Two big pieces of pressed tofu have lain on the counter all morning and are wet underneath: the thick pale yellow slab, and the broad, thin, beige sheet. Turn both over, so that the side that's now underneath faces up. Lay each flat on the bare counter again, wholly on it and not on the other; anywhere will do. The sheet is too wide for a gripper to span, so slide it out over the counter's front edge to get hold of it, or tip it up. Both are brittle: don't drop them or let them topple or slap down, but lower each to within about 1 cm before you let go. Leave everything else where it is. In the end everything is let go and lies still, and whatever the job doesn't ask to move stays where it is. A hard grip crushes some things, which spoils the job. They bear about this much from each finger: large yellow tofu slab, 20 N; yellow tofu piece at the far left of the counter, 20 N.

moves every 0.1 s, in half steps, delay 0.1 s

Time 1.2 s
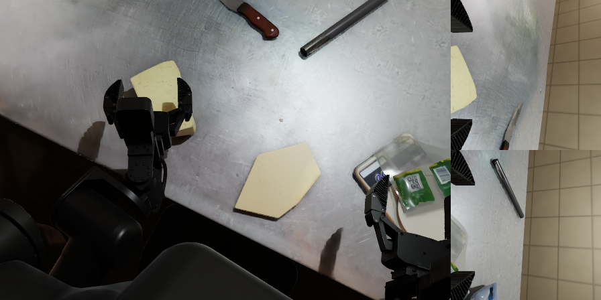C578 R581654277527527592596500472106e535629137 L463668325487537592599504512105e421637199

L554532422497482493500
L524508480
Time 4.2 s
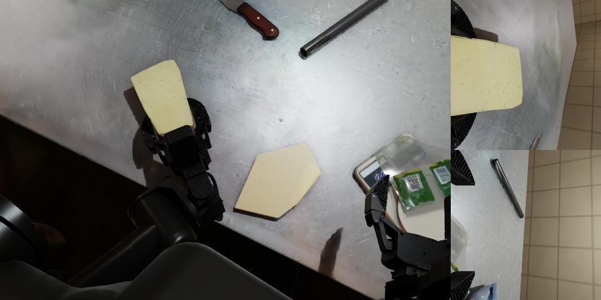C578 R581654277527527592596500472106e535629137 L467687319464539585592500539085e424646214

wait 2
L500490500492508497500
L497478499484514494500
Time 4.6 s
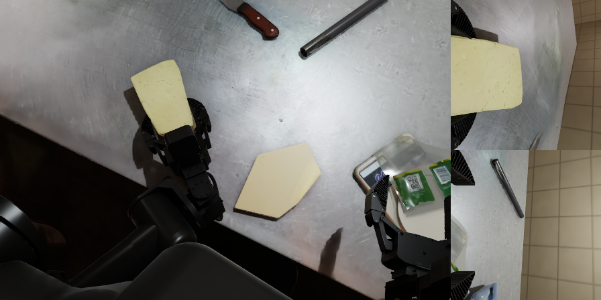C578 R581654277527527592596500472106e535629137 L468687319465540585592500538085e423646214

L496466500482524495500e424482517
L493456503482530495500e411476528
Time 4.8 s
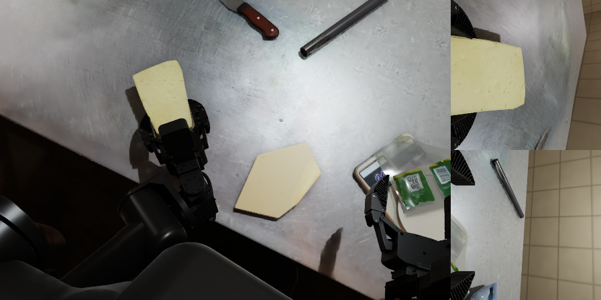C578 R581654277527527592596500472106e535629137 L468686319472548583595501532086e418644214

L488456508488534497500
L489460509492536497500
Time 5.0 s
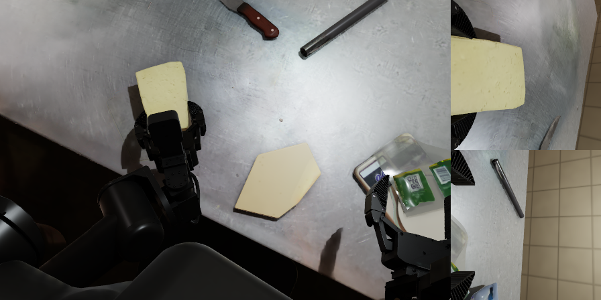C578 R581654277527527592596500472106e535629137 L468684318483555582598502520086e409642217

L484468509491536500500
L484470509492536502500
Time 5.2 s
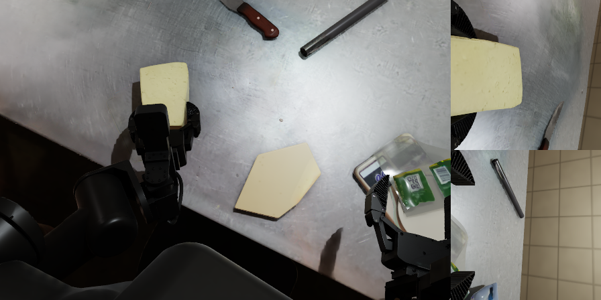C578 R581654277527527592596500472106e535629137 L467682318495559581600501506085e400638220

L484468509494536501500
L486470509494538501500
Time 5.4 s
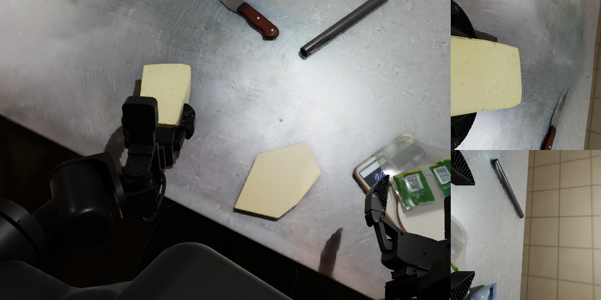C578 R581654277527527592596500472106e535629137 L466681318506562578600501492085e392632223

L485470511496532502500
L485472511498528501500e452450524
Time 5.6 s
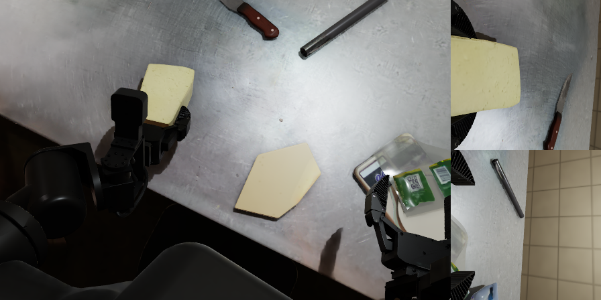C578 R581654277527527592596500472106e535629137 L466679318516565574598500478085e385626226

L493480510500516500500
L493484510
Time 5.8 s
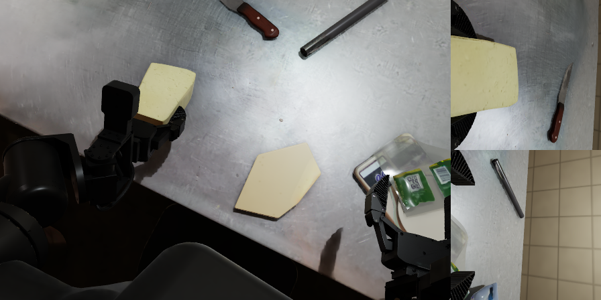C578 R581654277527527592596500472106e535629137 L465678318523567571595500470085e381622228

L501488506
L503488505
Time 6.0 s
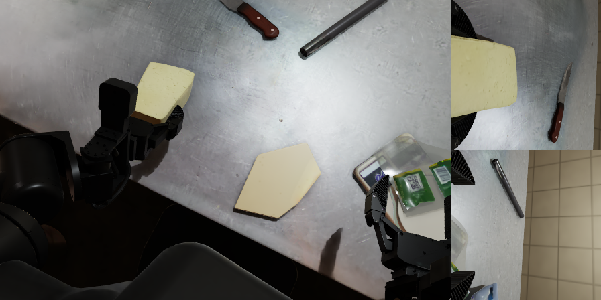C578 R581654277527527592596500472106e535629137 L464678319523567571595500469085e380621229

L503488505
L503488505
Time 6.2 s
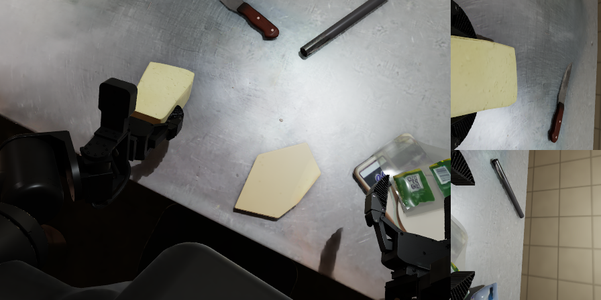C578 R581654277527527592596500472106e535629137 L464678319523567571595500469085e380621229

L503490505
L500492504
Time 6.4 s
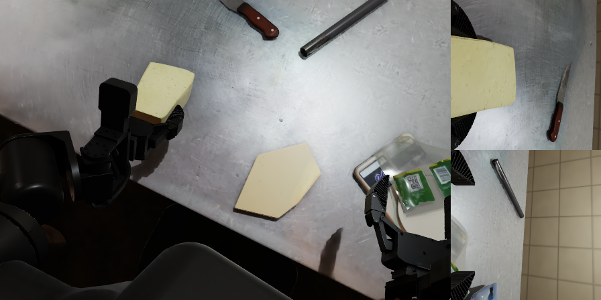C578 R581654277527527592596500472106e535629137 L464677319523567571595500469085e380621229

L500496504
hold
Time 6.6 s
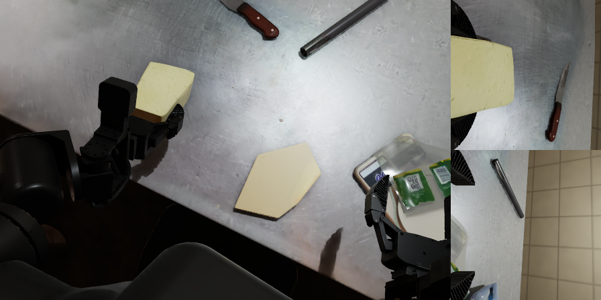C578 R581654277527527592596500472106e535629137 L464676319523566571595500469085e380621229

hold
hold
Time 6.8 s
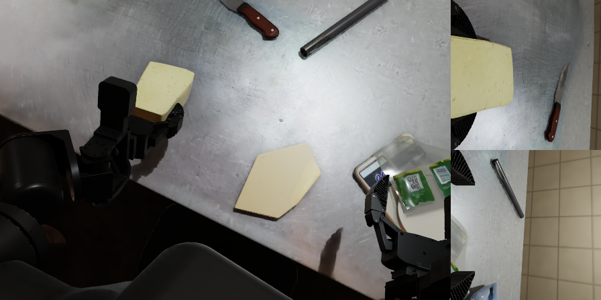C578 R581654277527527592596500472106e535629137 L464676319523566572595500469085e380621229

Le486486522
Le474470543
L500502496e470462554
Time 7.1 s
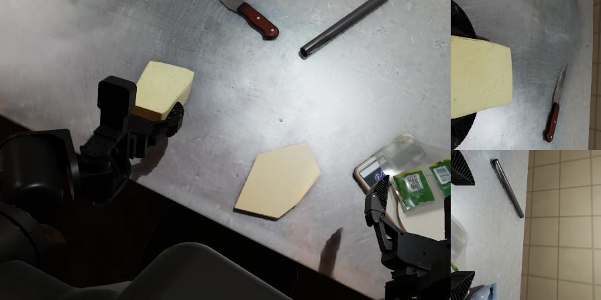C578 R581654277527527592596500472106e535629137 L464676320523565572595500469085e378620232

L499504494e472460559
L498504496e474456567
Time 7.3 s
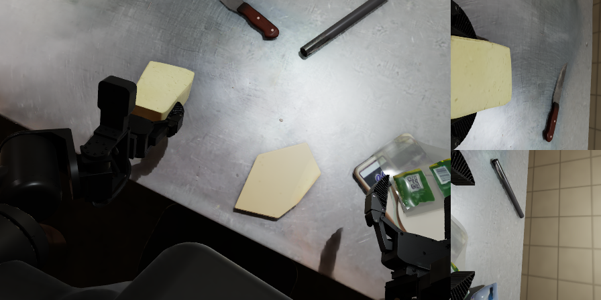C578 R581654277527527592596500472106e535629137 L464676320523565572595500469085e376617236

L497504497e475452575
L497504497e480450580
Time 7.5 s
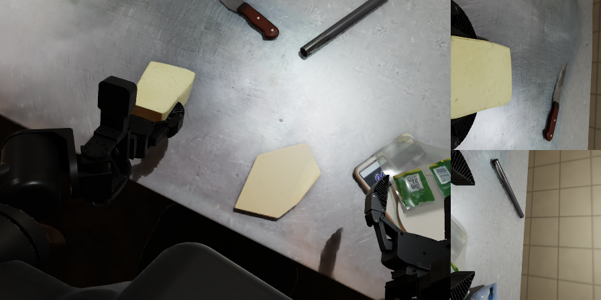C578 R581654277527527592596500472106e535629137 L465676320524565572595500469085e374614241

L497504497e483448583
L496504500e489450582
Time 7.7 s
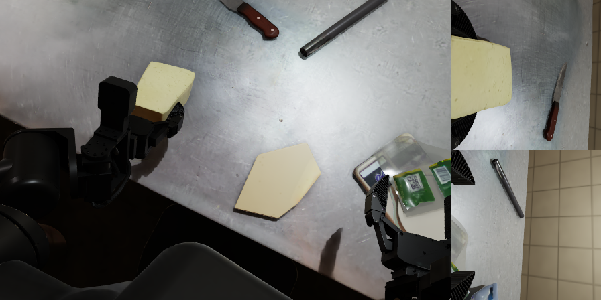C578 R581654277527527592596500472106e535629137 L465676319524565572595500469085e372610247

L496502500
L494502501
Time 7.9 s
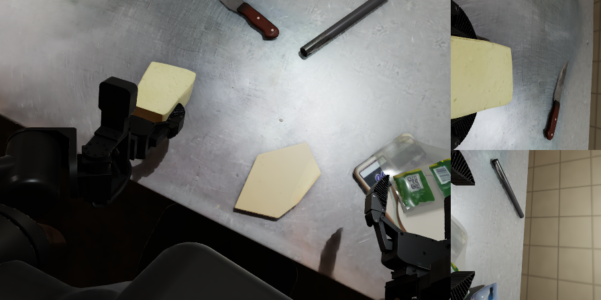C578 R581654277527527592596500472106e535629137 L465676319524566572595500468085e372607251

L495500503
L495500503
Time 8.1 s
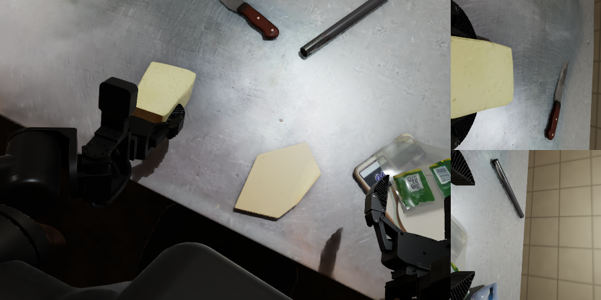C578 R581654277527527592596500472106e535629137 L465676319524566571595500469085e371606253

L495500503
hold
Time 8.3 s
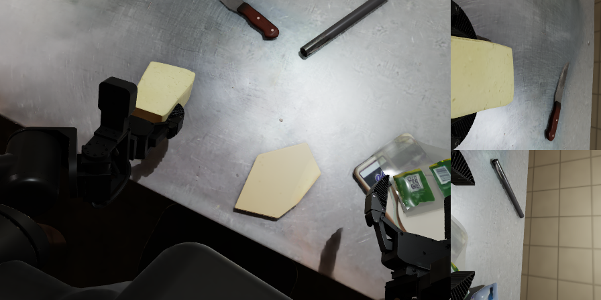C578 R581654277527527592596500472106e535629137 L464676319523566572595500469085e371605254

hold
hold
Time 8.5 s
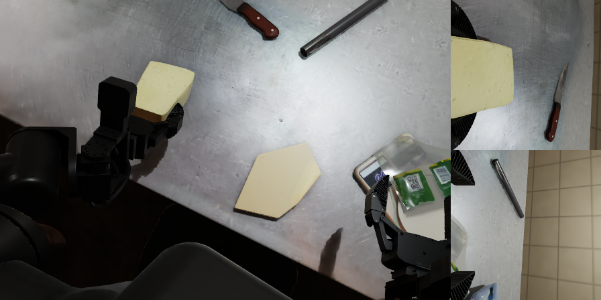C578 R581654277527527592596500472106e535629137 L464676319523566572595500469084e371605255

hold
L500492500491502504500
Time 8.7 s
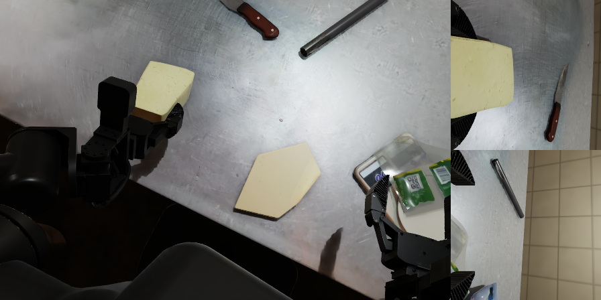C578 R581654277527527592596500472106e535629137 L464676319523566572595500469084e371604256

L500486500481506507500
L502472504476510509500
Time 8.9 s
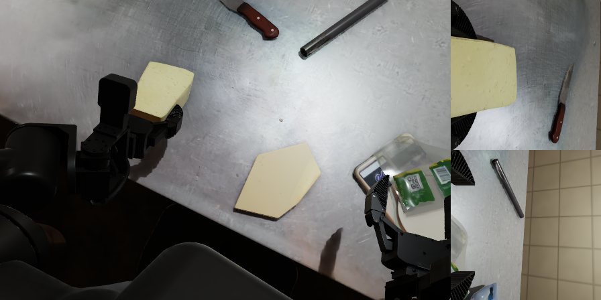C578 R581654277527527592596500472106e535629137 L464676318522570567595500469084e371602258

L503464505473512513500
L502464508471514513500
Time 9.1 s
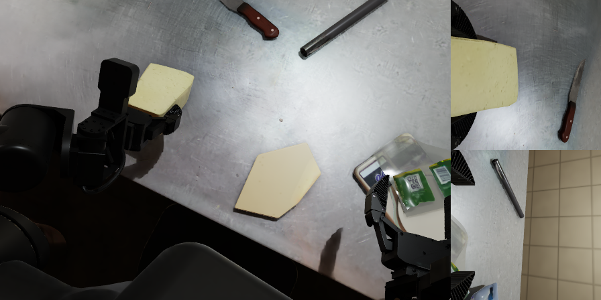C578 R581654277527527592596500472106e535629137 L463675317521579558594500466084e371596265

L501464513473514513500
L500470515473512513500
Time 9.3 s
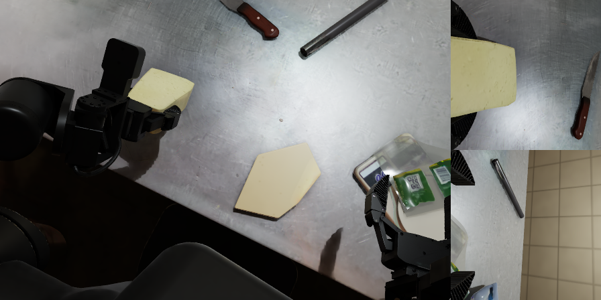C578 R581654277527527592596500472106e535629137 L463672316520586546592500461084e372590271

L501474517474512514500
L501480517473512517500
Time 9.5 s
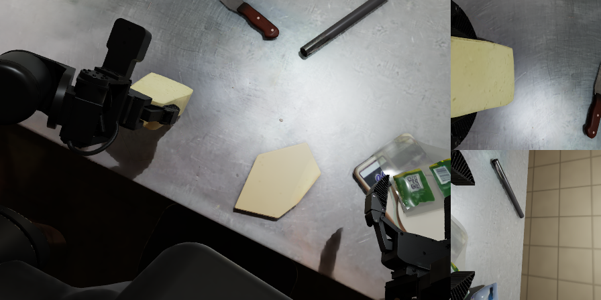C578 R581654277527527592596500472106e535629137 L463670316517592535590500457084e375584278

L500484513471512518500
L499486512475510514500
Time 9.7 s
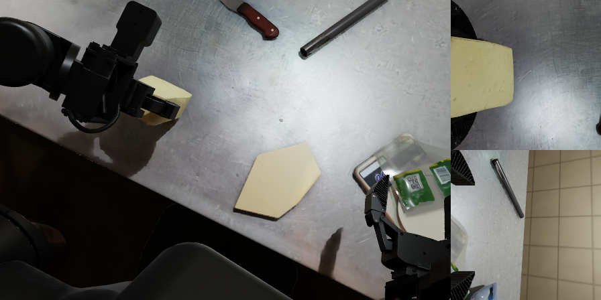C578 R581654277527527592596500472106e535629137 L463669317512596524588500453084e380575286

L499488512481508511500
L502492508489504505500
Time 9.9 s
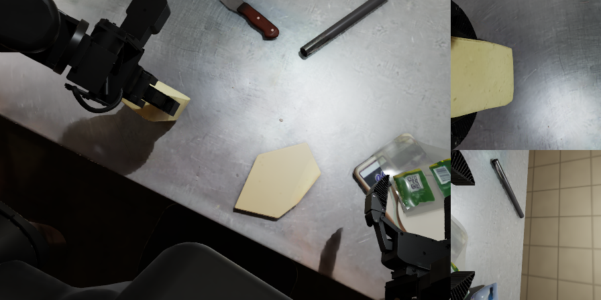C578 R581654277527527592596500472106e535629137 L462668317508599515587500450084e385569292

L503496507
hold
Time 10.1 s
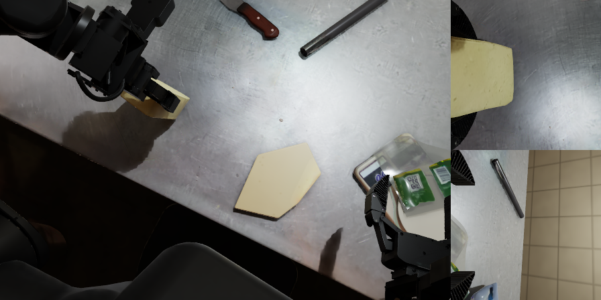C578 R581654277527527592596500472106e535629137 L462667318507599512586500449084e388566294

hold
hold
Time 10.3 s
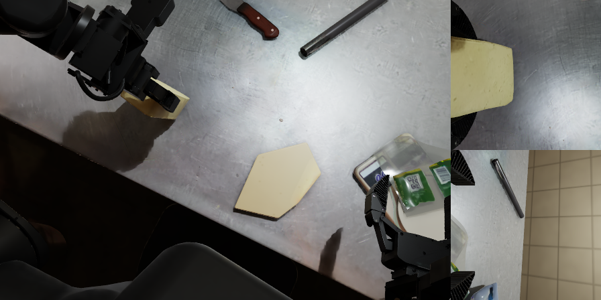C578 R581654277527527592596500472106e535629137 L463667318507599512586500449084e388566294

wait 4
L503508507
L509516516
L517516532
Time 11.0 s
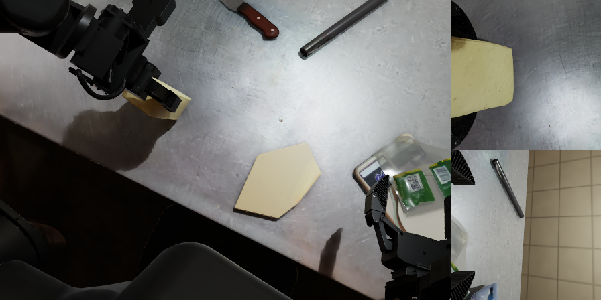C578 R581654277527527592596500472106e535629137 L463668319508599511586499449084e390565295

L522510543
L524508548
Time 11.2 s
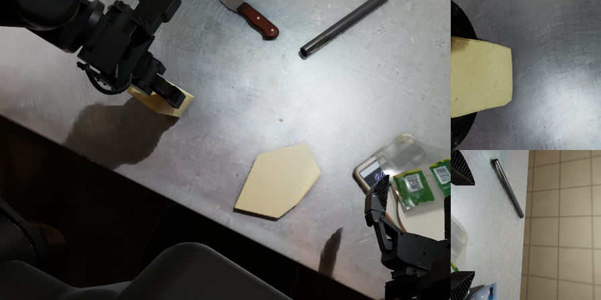C578 R581654277527527592596500472106e535629137 L466670322508599511586499449084e393563298

L524508546
L524510546
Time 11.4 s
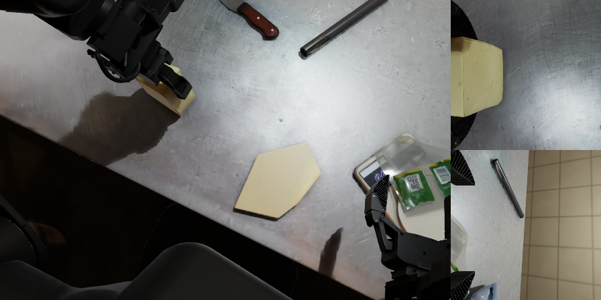C578 R581654277527527592596500472106e535629137 L468670327508599511586499449084e398561301

L522510547
L520514548
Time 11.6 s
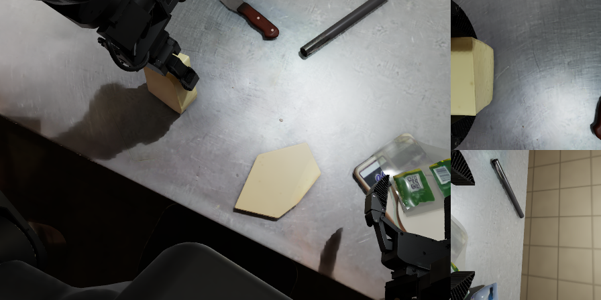C578 R581654277527527592596500472106e535629137 L472670331508599512586499449085e403560304

L520518548
L523524549
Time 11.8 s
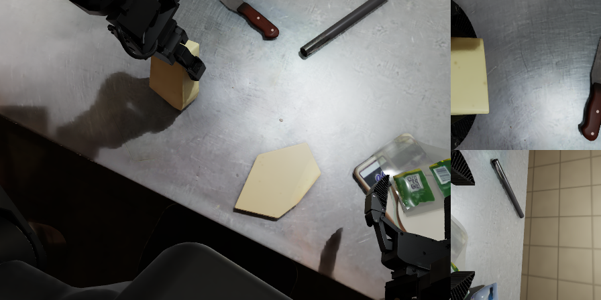C578 R581654277527527592596500472106e535629137 L475671337509599512586499449085e408559306

L522528547
L518534544
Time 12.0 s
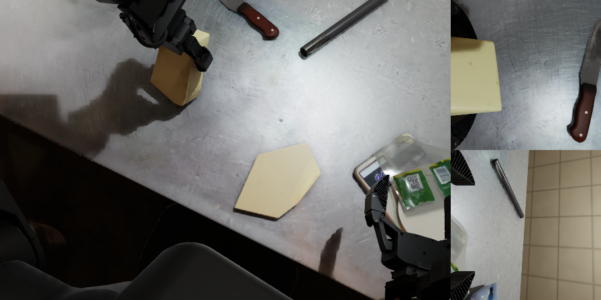C578 R581654277527527592596500472106e535629137 L478672342509599512586499449085e414559309

L517538541
L511542533
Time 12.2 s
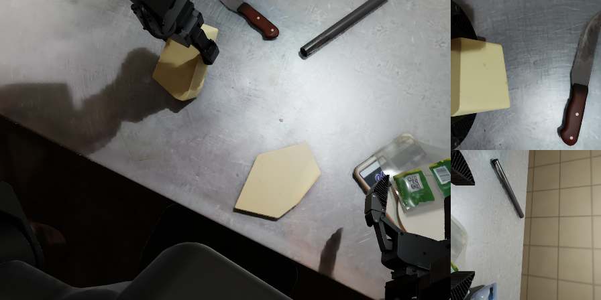C578 R581654277527527592596500472106e535629137 L481675347509599512586499449085e419560311

L508542527
L502538519
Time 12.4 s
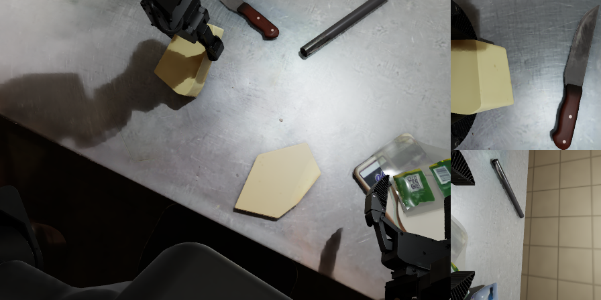C578 R581654277527527592596500472106e535629137 L483679350508599512586499449085e424562312

L502534514
L500528509
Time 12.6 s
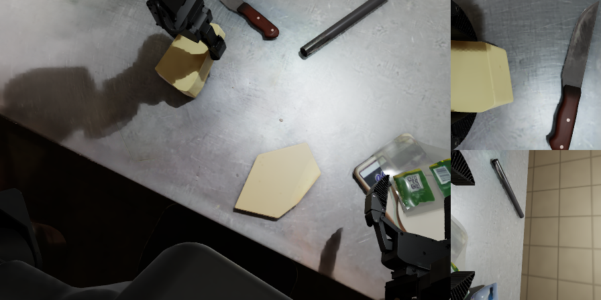C578 R581654277527527592596500472106e535629137 L484682352508599512586499449084e427565313

L499524507
L499520507
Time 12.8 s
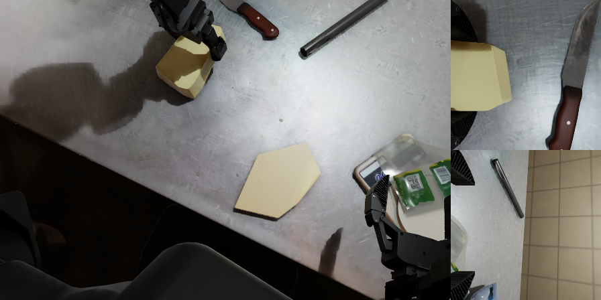C578 R581654277527527592596500472106e535629137 L484685353508599511586499449084e429566314

L500518509
L498510505
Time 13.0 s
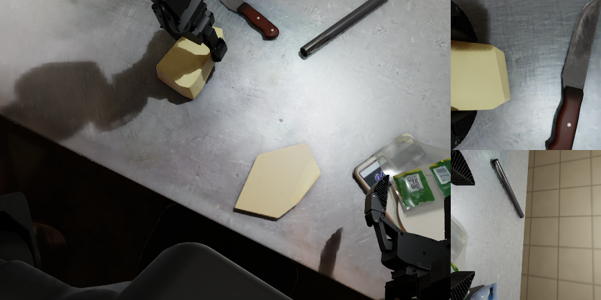C578 R581654277527527592596500472106e535629137 L484686353508599511586499449083e430567314

L495506504
L495504503
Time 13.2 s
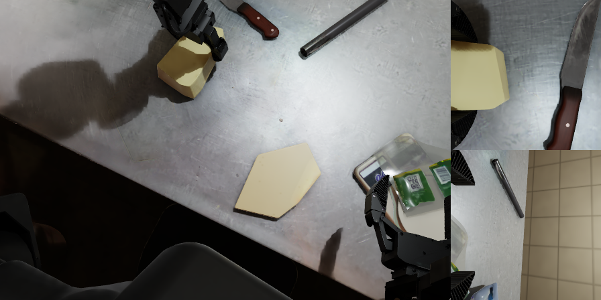C578 R581654277527527592596500472106e535629137 L485687354508599511586499449083e430568314

L495504503
L495504503
L495504503
L496504502
L496502502
L496502502
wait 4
L497500499501500502523
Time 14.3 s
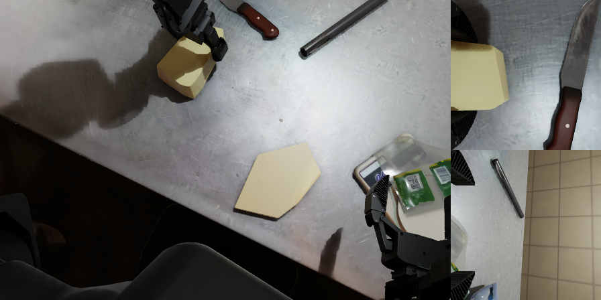C578 R581654277527527592596500472106e535629137 L485687354508599511586499449083e430568314

L497500499501500502523
L499500498500502500519
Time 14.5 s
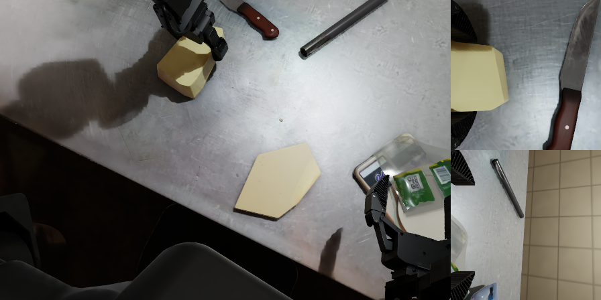C578 R581654277527527592596500472106e535629137 L484687355507599512586500449091e430568314

L503498497499502498509
L505498496
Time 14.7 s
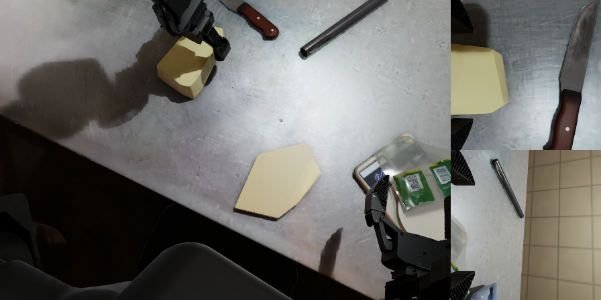C578 R581654277527527592596500472106e535629137 L484687355507599512586500449105e430568314

L503498497
hold
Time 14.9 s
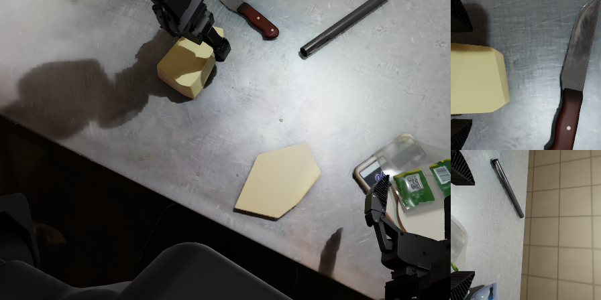C578 R581654277527527592596500472106e535629137 L484688354507599512586500448105e430568314

hold
hold
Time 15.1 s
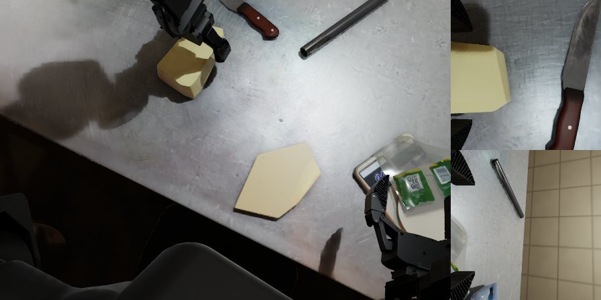C578 R581654277527527592596500472106e535629137 L484687354507599512586500448105e430568314

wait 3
L500480500
L500460500
L508424498
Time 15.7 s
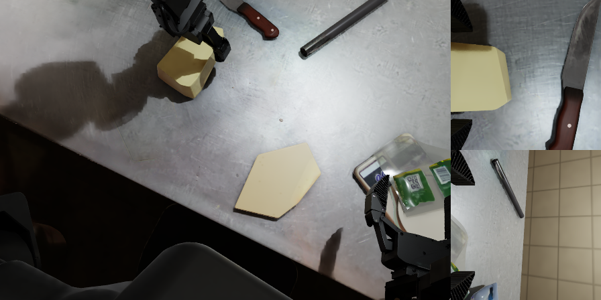C578 R581654277527527592596500472106e535629137 L484685354507599512586500448105e429566314

L514398491
L551424463505498497500
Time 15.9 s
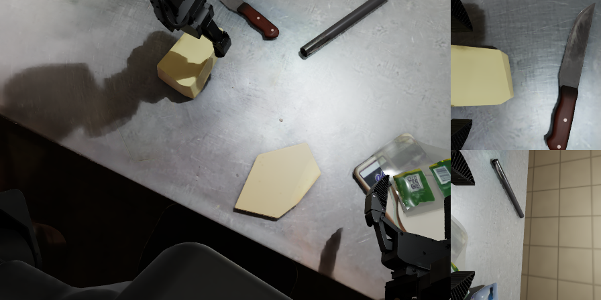C578 R581654277527527592596500472106e535629137 L484677353507599511586500449105e428562313

L581464432507496497500
L595494401505500496495
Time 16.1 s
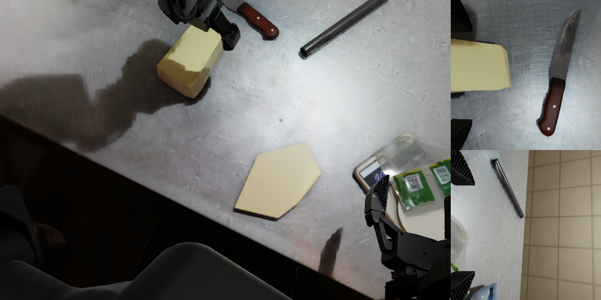C578 R581654277527527592596500472106e535629137 L490670349508599514587500451105e427558312

L597500405506500495495
L596504403505500496495
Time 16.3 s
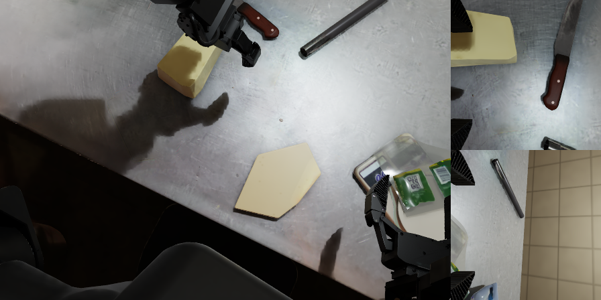C578 R581654277527527592596500472106e535629137 L500669341509598517588500452104e429558312

L595508401504500498491
L596508403505500497491
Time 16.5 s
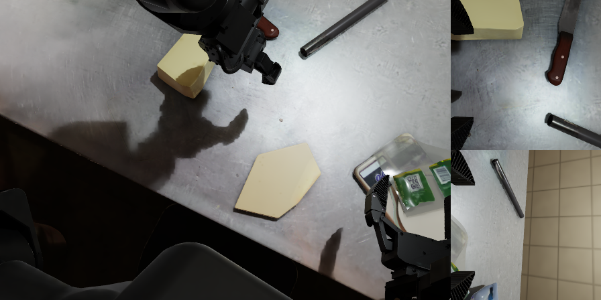C578 R581654277527527592596500472106e535629137 L510669332510598520588500453101e434558313

L595508401505500497491e571536507
L592520403503500497492e577552504
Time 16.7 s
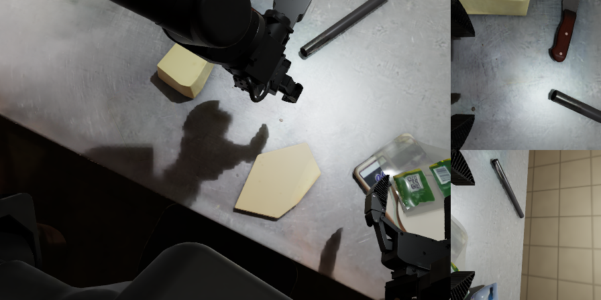C578 R581654277527527592596500472106e535629137 L519670323511597523588501453095e442560314

L595534401502500495495
L583554413
